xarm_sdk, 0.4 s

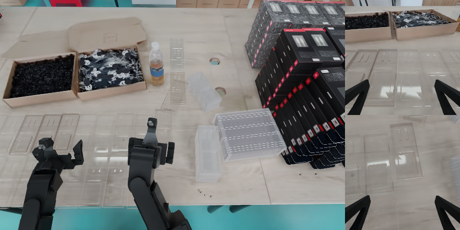R 422 -84 105, 57 -10 -82, -15 -99 2, 98. L 448 233 84, 93 1 -36, 1 -100 -1, 99. Camera 137 -130 764, 53 -2 -85, -2 -100 2
right.set_servo_cartesian([422.1, -84.1, 105.1, 178.6, -35.2, -7.9])
right.set_gripper_position(833)
left.set_servo_cartesian([448.1, 233.4, 84.3, -178.5, -69.2, -1.1])
left.set_gripper_position(845)

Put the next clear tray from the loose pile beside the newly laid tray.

right.set_servo_cartesian([534.7, -121.9, 131.2, 179.5, -34.8, -15.7])
right.set_gripper_position(850)
left.set_servo_cartesian([448.1, 235.4, 82.6, -178.5, -69.2, -1.1])
